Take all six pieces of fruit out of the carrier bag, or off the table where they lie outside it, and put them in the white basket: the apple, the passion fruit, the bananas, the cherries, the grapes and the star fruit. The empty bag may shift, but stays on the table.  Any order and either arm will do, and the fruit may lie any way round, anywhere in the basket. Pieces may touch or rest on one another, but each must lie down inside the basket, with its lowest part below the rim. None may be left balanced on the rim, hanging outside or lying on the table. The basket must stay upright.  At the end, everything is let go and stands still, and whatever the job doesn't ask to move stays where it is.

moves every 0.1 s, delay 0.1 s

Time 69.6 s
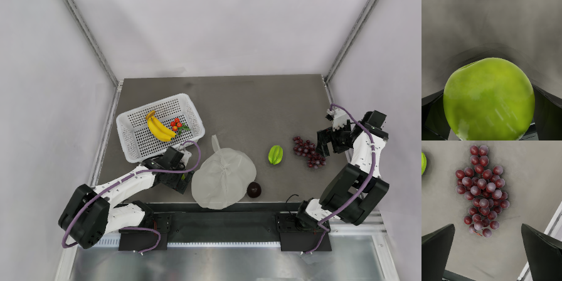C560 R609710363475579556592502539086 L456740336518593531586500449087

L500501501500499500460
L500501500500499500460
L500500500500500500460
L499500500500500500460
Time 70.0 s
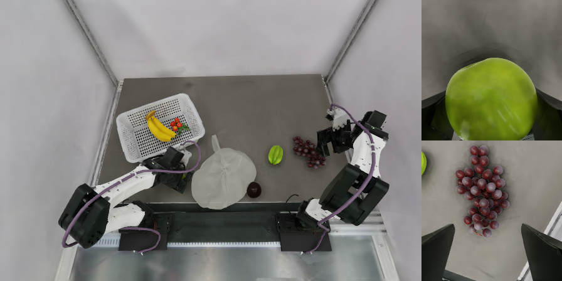C560 R609710363475578557592502539086 L456740336518593531586500449078

L499500500500500500460
L499490501500499501490
L499480501500498501490
L499464504502492501490
L500448509504487501490
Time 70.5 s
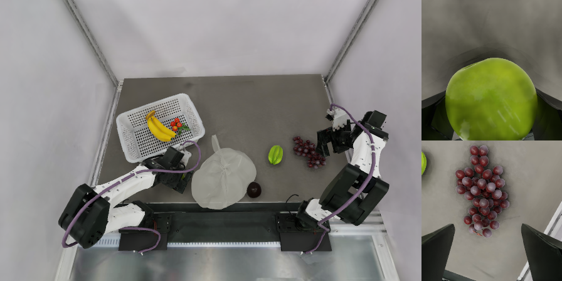C560 R609710363475578557592502539086 L456739335516594530587501450078

L501435521507482501490
L497431527507477503490
L492440530506477504490
L489450529504478505490
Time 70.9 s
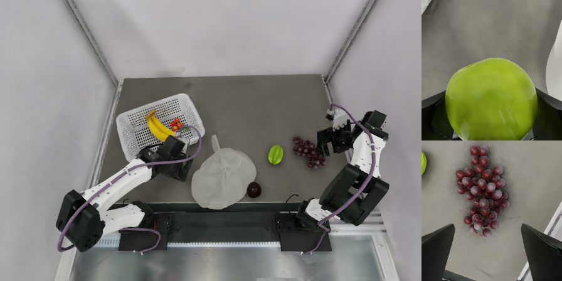C560 R609710363475578557592502539086 L458721343512591540593504464078

L487462529503481504490
L486465530503482504490
L488467535505484503490
L489468537506485502490
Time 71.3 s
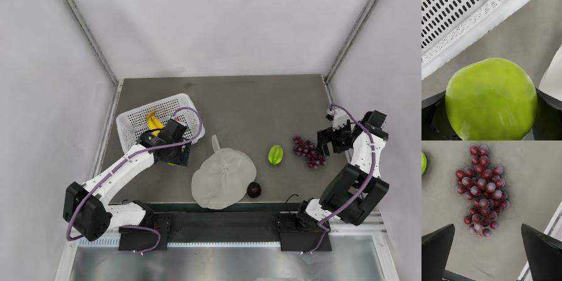C560 R609710363475578557592502539086 L457711353502590545598508480078

L490472540506486501490
L489474542507486501490
L489478544507487501490
L490480546508488500490
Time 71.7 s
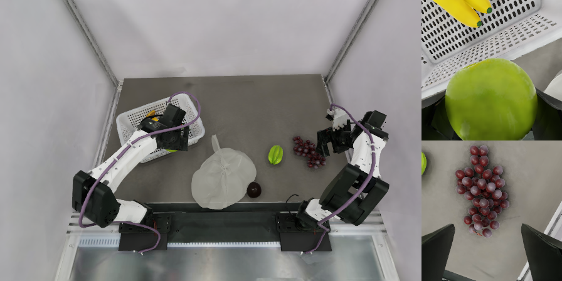C560 R609710363475578557592502539086 L455706364495588548599510494078

L491484548509489500490
L492486551511489499490
L492488553512490499490
L492490554512490498490
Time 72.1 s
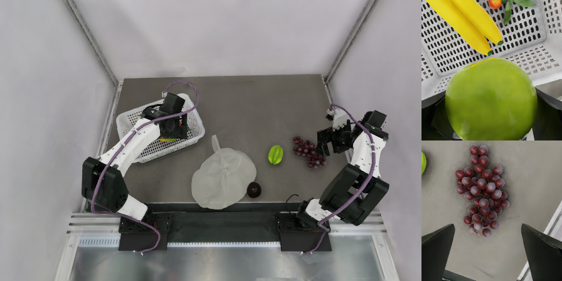C560 R609710363475579557592502539086 L453706376489586550599511504078

L493492555512491498490
L493494555513491498490
L494496554513491498490
L493498553513491498490
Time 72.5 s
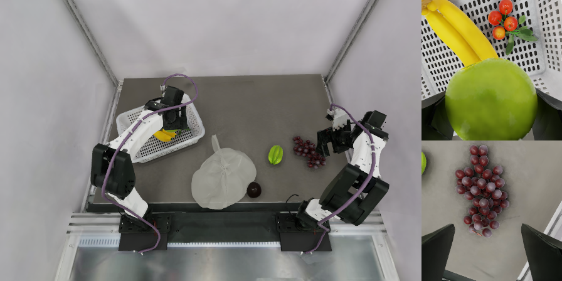C560 R609710363475579557592502539086 L451710389485583553599510512078

L493500553514491498490
L493502553514491498490
L493505550515490498490
L493506548515490498490
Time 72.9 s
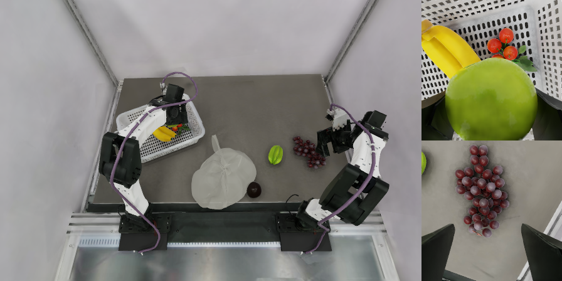C560 R609710363475579557592502539086 L450717400482581556598509519078

L494498539513492498490
L495499532513493498490
L495500527512493498490
L495500524511493498490
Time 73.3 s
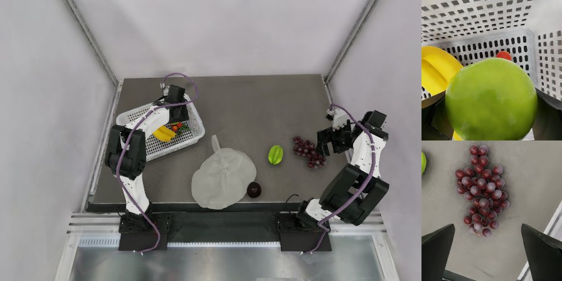C560 R609710363475579557592502539086 L450722408480577561597506525078

L493507517508494499490
L492509511506494500490
L492508509505495500490
L492504509505495500490
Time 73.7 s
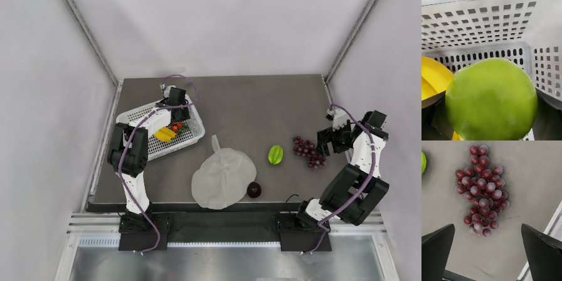C560 R609710363475579557592502539086 L450726411479574564596503528078

L493502509505496500490
L493502507504497500490
L493503506503497501490
L493503506503497501490
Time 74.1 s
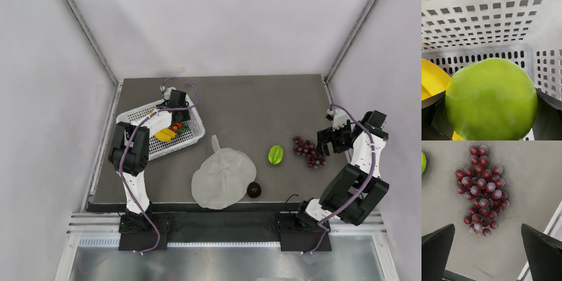C560 R609710363475579557592502539086 L450729412478573565596503529078

L493501506503497501490
L493498505503497501490
L493496506503497500490
L494495506503498500490
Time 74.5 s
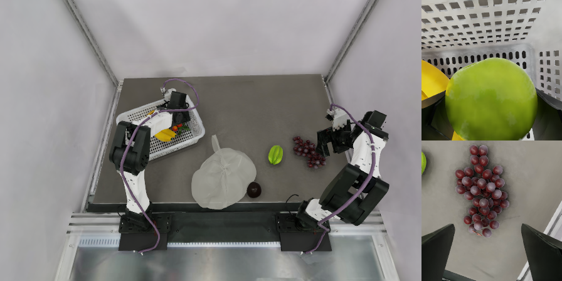C560 R609710363475579557592502539086 L450731412478573565595503530078

L494495505502498500514
L493496504502498501510
L494496504502498501509
L496496503
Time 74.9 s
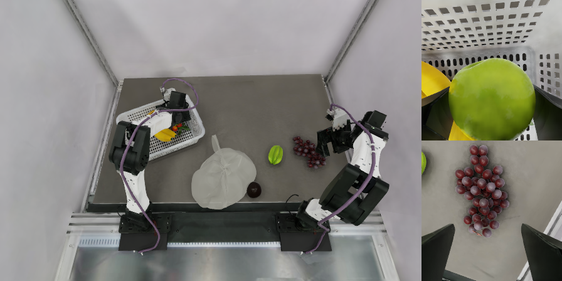C560 R609710363475579557592502539086 L449730413477572565595502531086

L498497502
L499498501
hold
hold
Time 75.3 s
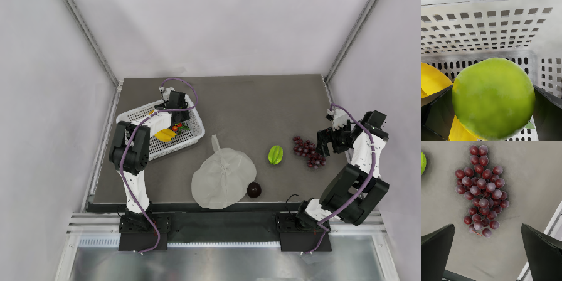C560 R609710363475579557592502539086 L448730413476571566595503532086

L500492500
L500485500
L501474499498501500500
L502463499496503500500
L508448494493506501500
L513439487490509501500
L520442475488511501500
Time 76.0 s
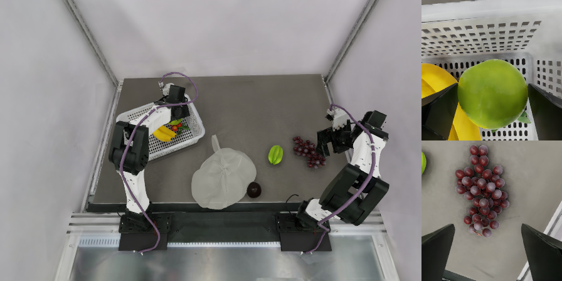C560 R609710363475579557592502539086 L448723414475573564595505531086

L524449465487511501500
L530461457487512501500
L534468453487512501500
L534472454489511500500
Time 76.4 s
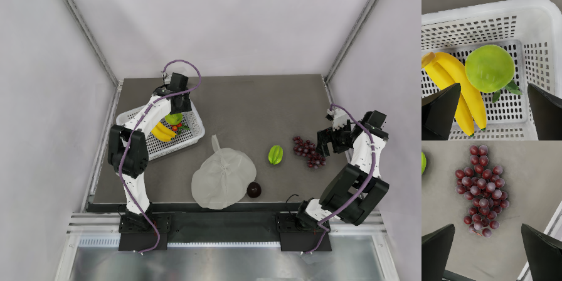C560 R609710363475579557592502539086 L453710409478578559597509524086

L533471455491510500500
L533471456494509499500
L533470457495508498500
L533472457496507498500
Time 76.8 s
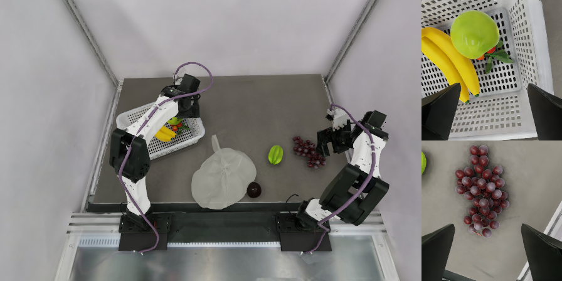C560 R609710363475579557592502539086 L463706398481582554598514513086

L532473458496506498500
L532476458497505498500
L531477458497505499500
L530478459497505499500
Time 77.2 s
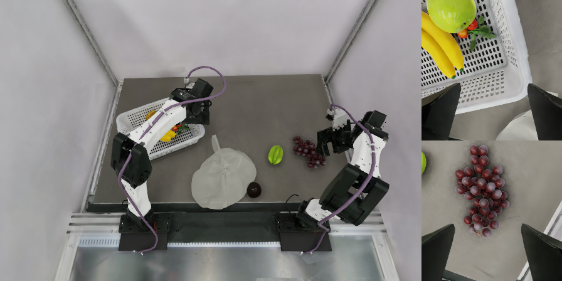C560 R609710363475579557592502539086 L474702388486584552599513505086

L529478459498505499500
L528480460498504499500
L527482459498504500500
L527482460498504500500
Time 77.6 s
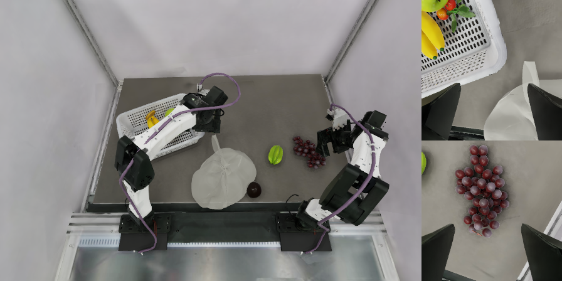C560 R609710363475579557592502539086 L485700377489586550599513498086

L528484461498505500500
L527488461498505501500
L527493461497505502500
L528497461497505503500
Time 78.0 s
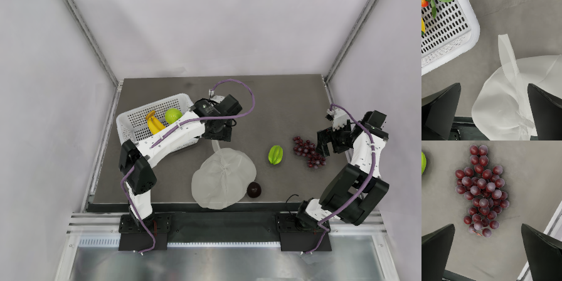C560 R609710363475579557592502539086 L495696367494586550599512491086

L528500462496505503500
L527503463496505503500
L527503463496505503500
L527504464497505503500
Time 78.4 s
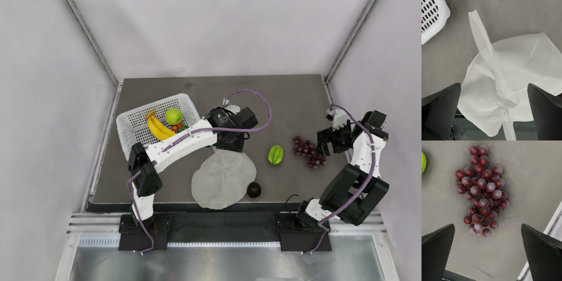C560 R609710363475579557592502539086 L506697357497587549598512484086

L528504464497506503500
L527507464497506503500
L526508464497507503500
L526511465497507502500
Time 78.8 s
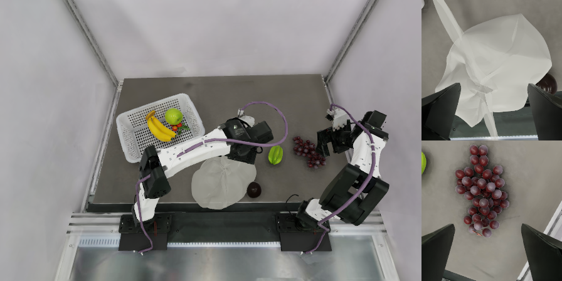C560 R609710363475579557592502539086 L516699347501588548597512477086

L526513465498508502500
L526517467498510500500
L528519469498511498500
L521514478499508498500
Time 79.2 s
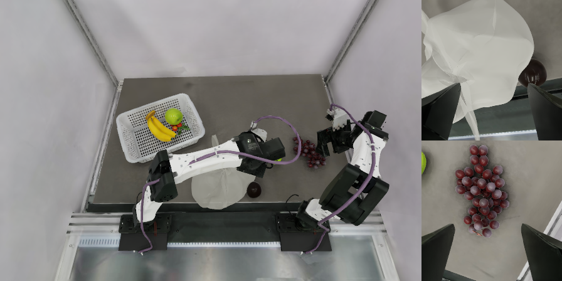C560 R609710363475579557592502539086 L525704338504588547594512469086

L517520479498509498500
L514523480498510499500
L514525479497511499500
L512515481497509498500
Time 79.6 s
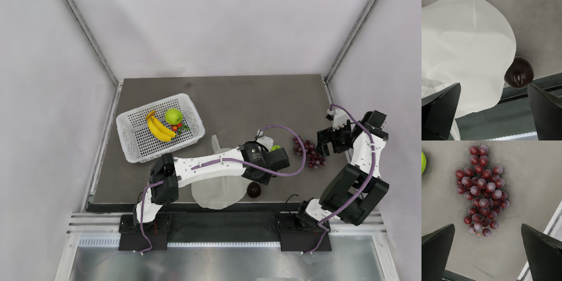C560 R609710363475579557592502539086 L530710334510588547592510463086

L513510483498509497500
L510510484498508497500
L507510484497508498500
L507508484497508498500
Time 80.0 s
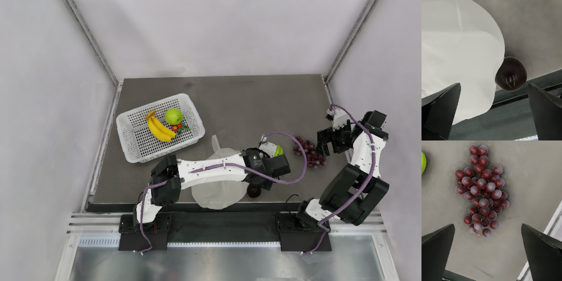C560 R609710363475579557592502539086 L534714332515587547591507458086

L507504484497508497500
L506503485498508497500
L505503484498508498500
L505500484498508497500
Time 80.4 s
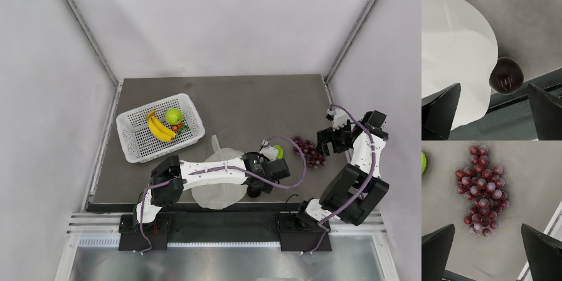C560 R609710363475579557592502539086 L535718331518587546589506455086

L505496486498506497500
L502494487497505498500
L501491489497505498500
L500491489497504499500
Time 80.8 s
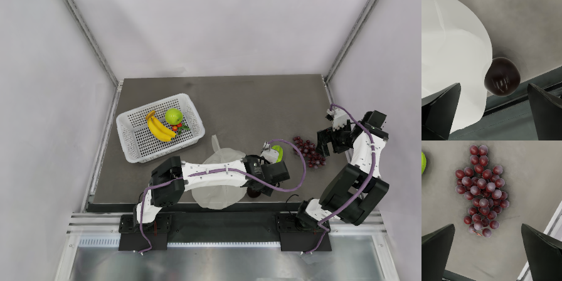C560 R609710363475579557592502539086 L537720330520587545588504453086

L499491489498504499500
L499491490498504499500
L498491490498504499500
L498493493498503500500
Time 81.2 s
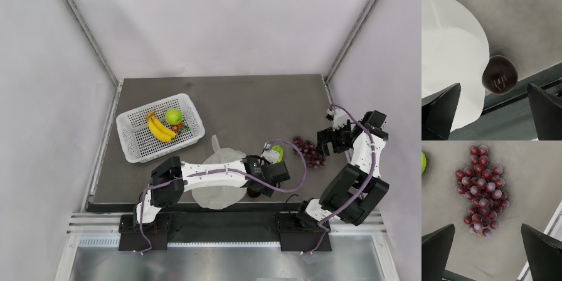C560 R609710363475579557592502539086 L537719328522587544587503451086

L497497496
L496502498
L497504499
L498503500
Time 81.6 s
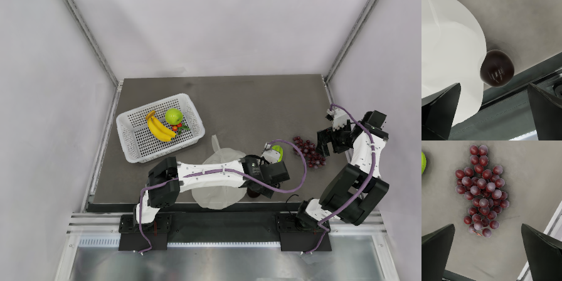C560 R609710363475579557592502539086 L537717327524587542586501449086

L500502501
L500502501
L501502501
L502502501
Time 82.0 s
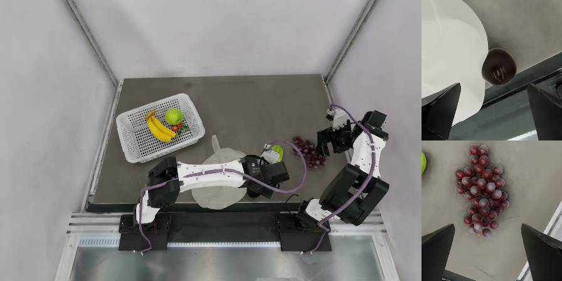C560 R609710363475579557592502539086 L536717327523588542586502449086

L502502501
L502502501
L502502501
L502502501
L501501501
L501501501
L502501501
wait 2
L501498501
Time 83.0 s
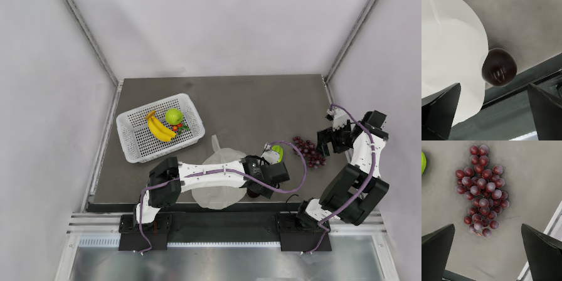C560 R609710363475579557592502539086 L536718327522588542586503449086

L501497501
L501498501
L501498501
L503509501
L505520501
L507533501
L505544501
L500541500
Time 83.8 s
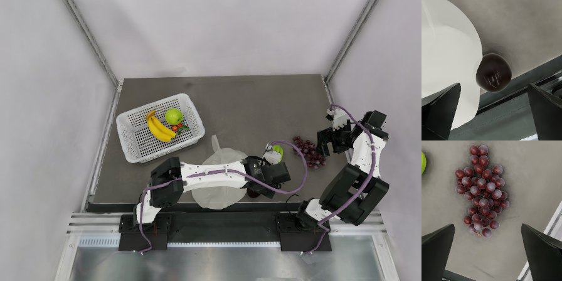C560 R609710363475579557592502539086 L539721327524587542586501449086

L500536500
L501529501
L500527501
L498528501
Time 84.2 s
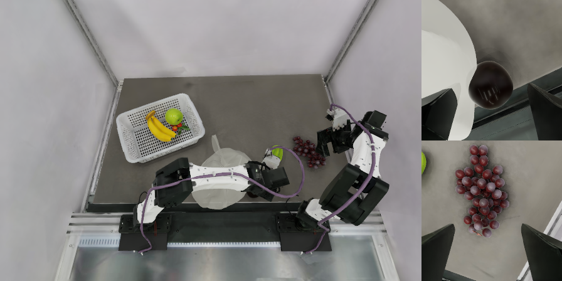C560 R609710363475579557592502539086 L540730327524587542586501449086

L496524500
L495521501
L494519500
L493520500
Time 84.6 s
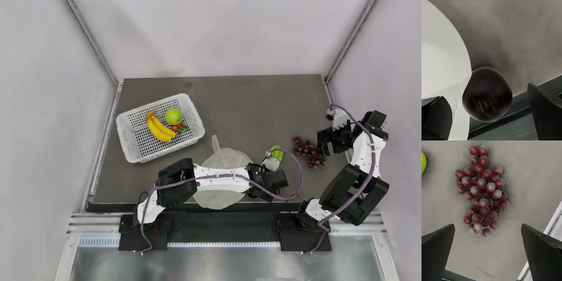C560 R609710363475579557592502539086 L541734327524587542586501449086

L493521500
L493522500
L492520500
L492517500
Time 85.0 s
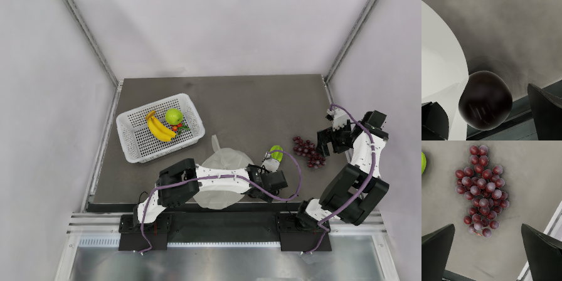C560 R609710363475579557592502539086 L541737327525587543586500449086

L492514500
L492512501
L491512500
L491512500500500503460
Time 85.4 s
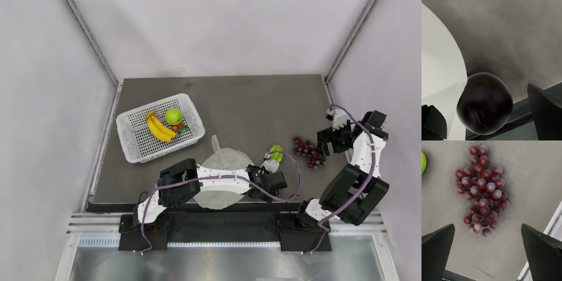C560 R609710363475579557592502539086 L541738327525587543586500449086

L492511500500500503460
L495507501500500502460
L496505501500500501460
L496505501500500501460
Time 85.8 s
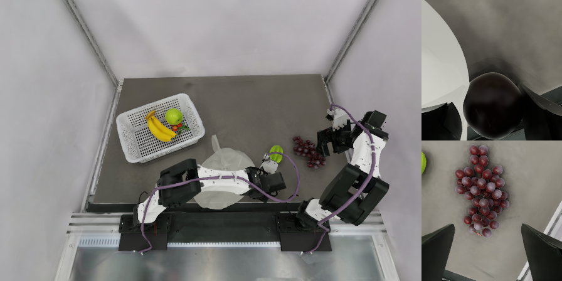C560 R609710363475579557592502539086 L540739327524587542586501449061

L496505500500500501460
L496505499
L496505499
L495505499
